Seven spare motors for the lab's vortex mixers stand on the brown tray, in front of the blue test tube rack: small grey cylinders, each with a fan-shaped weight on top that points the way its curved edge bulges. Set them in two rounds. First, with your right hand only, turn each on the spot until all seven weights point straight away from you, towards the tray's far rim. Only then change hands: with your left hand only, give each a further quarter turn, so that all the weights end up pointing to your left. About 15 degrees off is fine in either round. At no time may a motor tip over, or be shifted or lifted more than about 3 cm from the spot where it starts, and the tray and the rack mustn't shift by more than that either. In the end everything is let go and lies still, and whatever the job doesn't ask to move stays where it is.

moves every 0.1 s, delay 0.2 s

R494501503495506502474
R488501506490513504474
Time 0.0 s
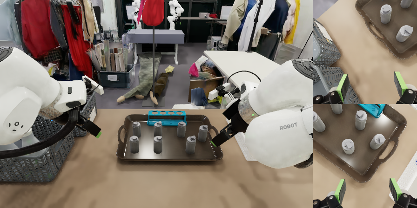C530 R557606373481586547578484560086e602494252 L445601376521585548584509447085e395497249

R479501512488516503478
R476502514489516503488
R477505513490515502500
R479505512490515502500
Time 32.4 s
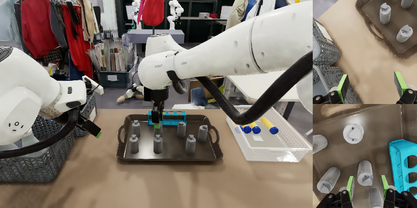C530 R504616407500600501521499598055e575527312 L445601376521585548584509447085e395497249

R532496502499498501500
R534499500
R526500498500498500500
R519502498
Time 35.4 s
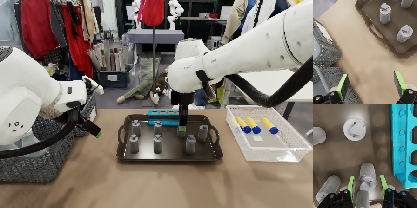C530 R529622407499600499513501599046e585518308 L445601376521585548584509447085e395497249

R500498500500521500466
R500498500500543500466
R499499500500549499466
R498500499500549499490
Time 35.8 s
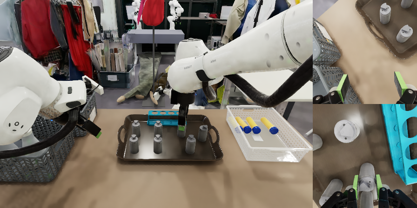C530 R529622408499600499535501594035e585518308 L445601376521585548584509447085e395497249

R500499500500549499490
R500499501500549499490
R499499500500549500490
R499499500500549500490
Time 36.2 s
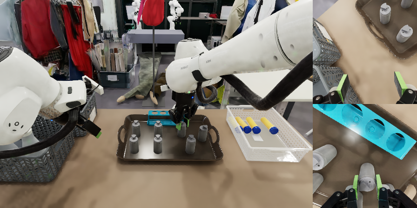C530 R529622408499600500589501545035e582518306 L445601376521585548584509447085e395497249

R499499500500549500490
R499499500500549499490
R499499499500549499490
R499499500500549499490
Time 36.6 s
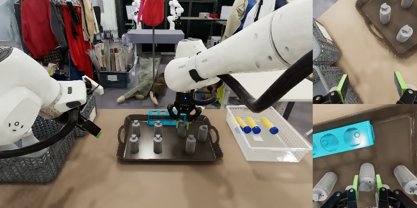C530 R529622408499600500596501471035e579518305 L445601376521585548584509447085e395497249

R499500501500549500490
R499500500500549500490
R499500500500527499490
R499500500500506499490
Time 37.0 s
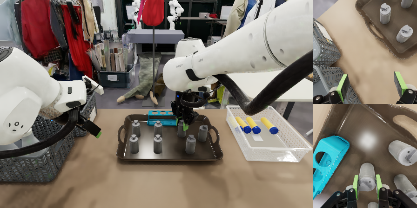C530 R529621408500600500551500414035e576518304 L445601376521585548584509447085e395497249

hold
R501500502
hold
hold
